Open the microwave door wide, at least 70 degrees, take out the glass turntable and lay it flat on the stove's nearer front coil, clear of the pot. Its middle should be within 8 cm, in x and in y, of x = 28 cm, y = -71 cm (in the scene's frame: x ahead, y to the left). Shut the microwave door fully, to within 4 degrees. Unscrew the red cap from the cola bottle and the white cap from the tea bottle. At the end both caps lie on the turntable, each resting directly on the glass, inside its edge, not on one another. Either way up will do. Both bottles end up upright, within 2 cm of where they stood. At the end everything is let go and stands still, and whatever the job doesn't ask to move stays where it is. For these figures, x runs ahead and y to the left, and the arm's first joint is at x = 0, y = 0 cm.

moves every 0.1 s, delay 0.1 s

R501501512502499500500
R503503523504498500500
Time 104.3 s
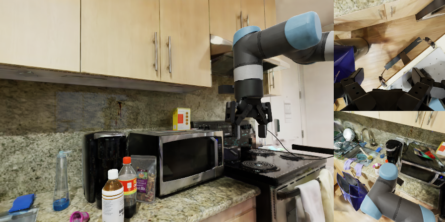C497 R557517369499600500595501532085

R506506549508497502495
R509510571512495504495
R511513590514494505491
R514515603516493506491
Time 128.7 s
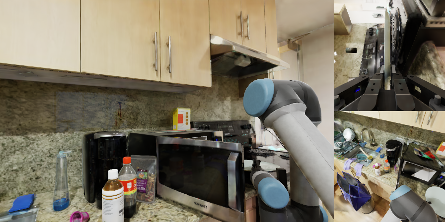C497 R603563453534507594498600493010

R555497572498519501490
R553498571498518501490
R552500571498517501490
R547500565498515501490
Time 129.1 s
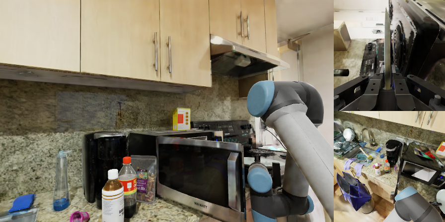C497 R616562470548508587496600492010

R543501559498514501490
R534504547498511502490
R527507536497509502490
R519512523495506503490
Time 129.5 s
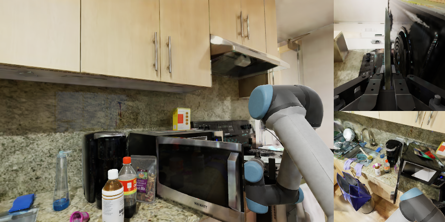C497 R625562484557510581494599492010

R512516514493503504490
R508517509489502507490
R506517506486501510490
R506513505482501513514
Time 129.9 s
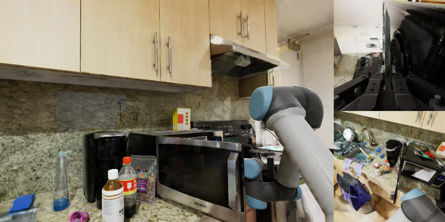C497 R628566487559518579490598485009

R506511504479501516511
R505507501478501517520
R503505499477500517521
R500503493481500514518
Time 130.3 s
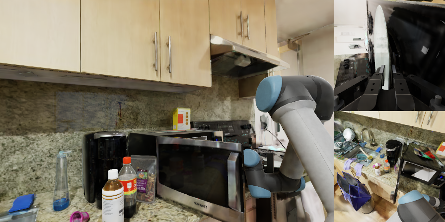C497 R629568489555539574477592469021

R496501489485500511508
R492500483488500508507
R489499479491501507505
R485497474492501506500
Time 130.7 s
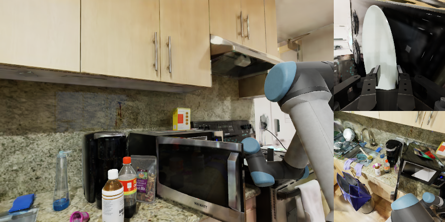C497 R627569487551552568469585458029

R482496471492500506500
R483495473492500506500
R484496476493500505500
R489497482495500504500
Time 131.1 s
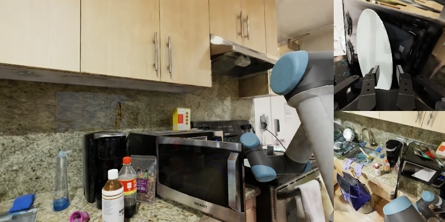C497 R623567481548559565465581453032

R493499488496500502500
R496500492
R498501495
R499502496
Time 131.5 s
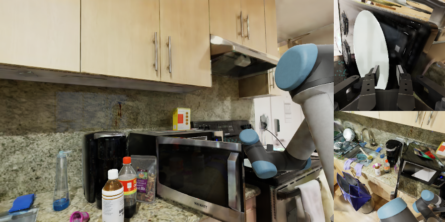C497 R621567479547561563463579451032

R500502496
R500502497
R500501498
hold
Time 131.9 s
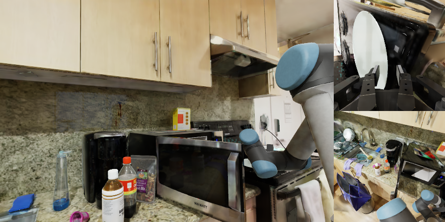C497 R621567478547562563463579450032

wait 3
R492496493499496501500
R483491486498492502500
R464482470495483504500
R448473456492475505500
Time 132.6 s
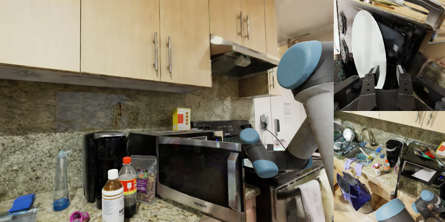C497 R619566476544563564464578448032

R435463444489473505500
R427456436488473505500
R425449431488478505493
R425445429488483505493
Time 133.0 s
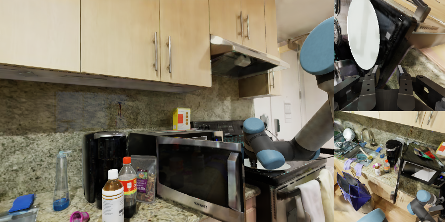C497 R603556463527570566474571435032

R426441428488488504488
R427437429489492503488
R428435429489495503487
R429433429490496503490
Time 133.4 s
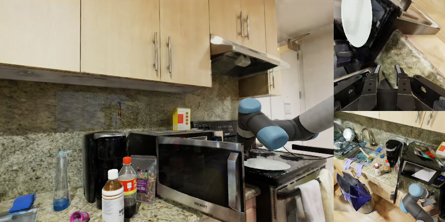C497 R584543446518578561478563426022

R430431430490497503488
R430431430490498502489
R430431430490498502488
R430431429489498502490
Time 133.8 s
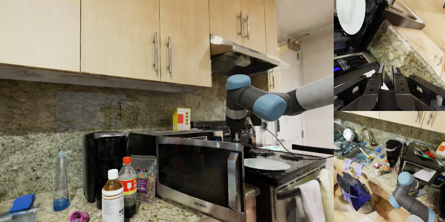C497 R567527430514583554479556420011

R427438427485498503489
R425444424481498505491
R421460421472499507494
R418474419464499508500
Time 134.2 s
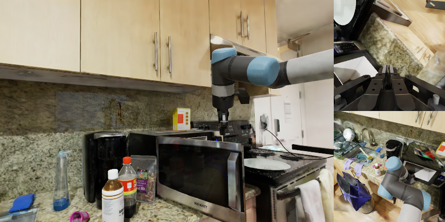C497 R549512413510590543478544413002

R426494426462500508500
R434509435462500508500
R454531455471500506500
R471549473480500504499
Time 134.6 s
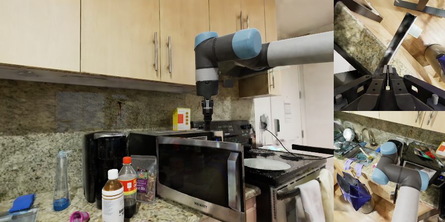C497 R531511395503599513476514404001

R491548494488500502499
R505542509494500501499
R516529519497500500499
R522518525
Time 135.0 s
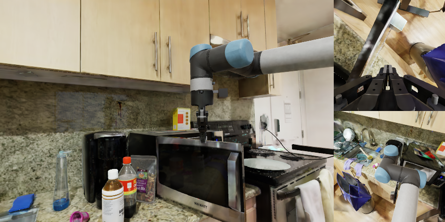C497 R530521394500600504476504403001

R529510532
R534505538
R542502552
R548501565
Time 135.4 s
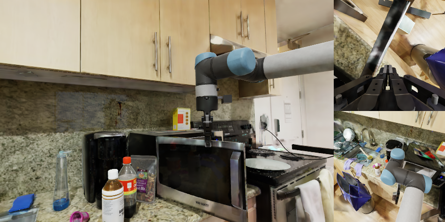C497 R537524401501600503476503403001

R549501580
R548501590
R541501600
R534501605
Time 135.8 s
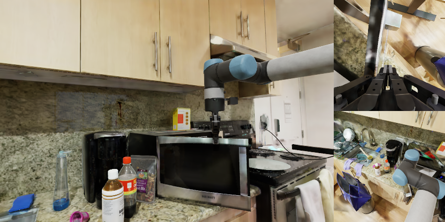C497 R548524420501600503476503403001

R523502609
R515502612
R505502606
R497503599
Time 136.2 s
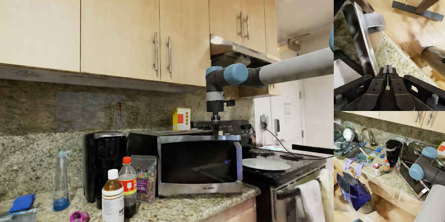C497 R554523445501600504476504403001

R492503584
R489504571
R488504557
R488504546
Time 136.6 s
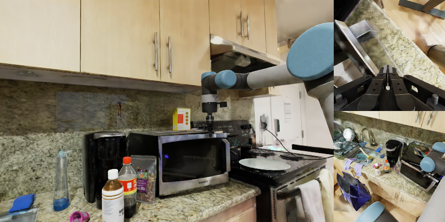C497 R552523464501600504476504403001

R489504537
R490504530
R492504525
R492504521
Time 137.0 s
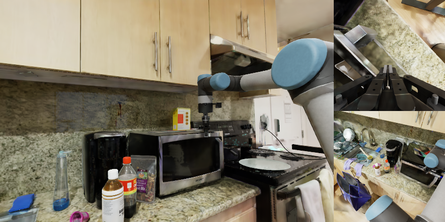C497 R549523472500600504476504403001

R493504518
R493504516
R495504512
R496504509
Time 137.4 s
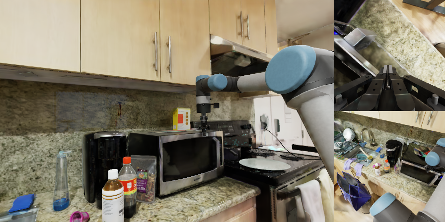C497 R548523476500600504476504403001

R497504506
R498504504
R499504503
R499504503
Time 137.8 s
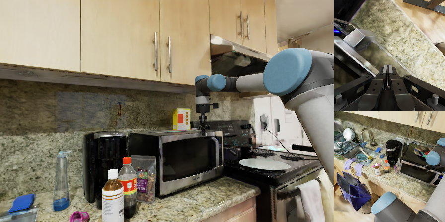C497 R548523477500600504476504403001

R499504502
R499503502
R500502501
hold
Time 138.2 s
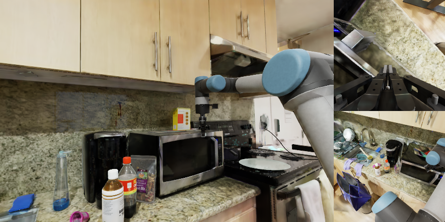C497 R547524477501600503476503403001

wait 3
R502497489
R503495478
R493493460500506500514
R483490444500511500500
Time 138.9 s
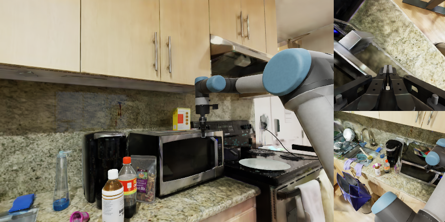C497 R547524475501600503476503403001

R463491433500521501513
R446492426500529501513
R433494423500536501514
R424495421500539502509
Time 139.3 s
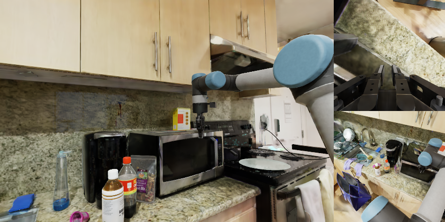C497 R538523459501600502459502409014

R420495420499541502518
R418496419499542502519
R416496420499542501522
R415497422499542501518
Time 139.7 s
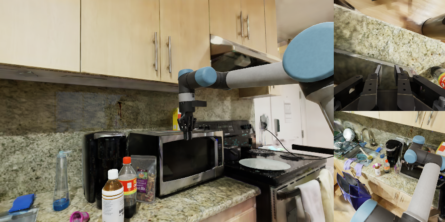C497 R518523441500600501430501428029

R409499431499540501521
R405502439499537501517
R399505451499533500519
R394507461499530500516
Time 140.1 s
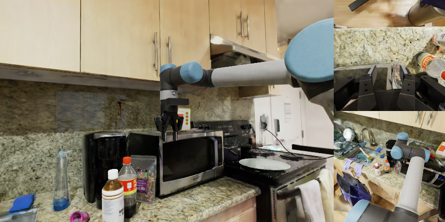C497 R496523426500600500411500455047

R397513470500524500515
R400518475500520500512
R418522481500514500507
R434524485500509500500
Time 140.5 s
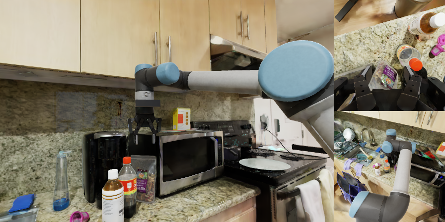C497 R471526419500600500404500473060

R454521490500505500500
R468518493
R480512495
R488507497
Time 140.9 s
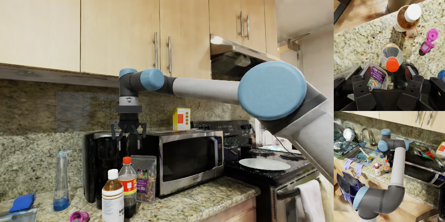C497 R460531417500600500403500477062

R494504498
R497502499
R498501499
hold
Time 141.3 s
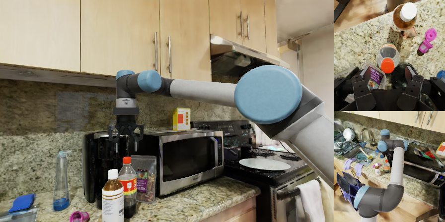C497 R459532417500600500403500477062

hold
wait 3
R501507501500500500494
R501514501500500500494
R501520502500500500487
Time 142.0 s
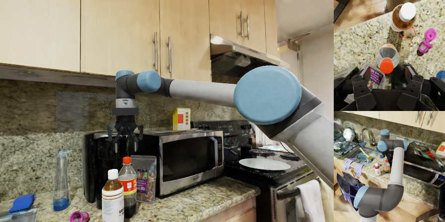C497 R458533417500600500403500477062

R502522502500500500487
R502519501500500501486
R502515501500500501488
R502508501500500501492
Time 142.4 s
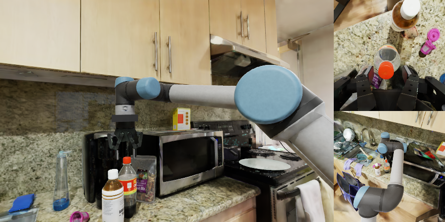C497 R458539417501600499403501477049

R502503501501500501495
R502499501
R502496501
R502495501
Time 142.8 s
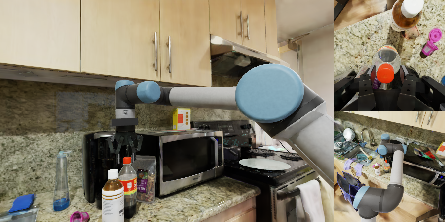C497 R458542417501600500403501477044

R502494501
R502494501
R502495501
R501497501
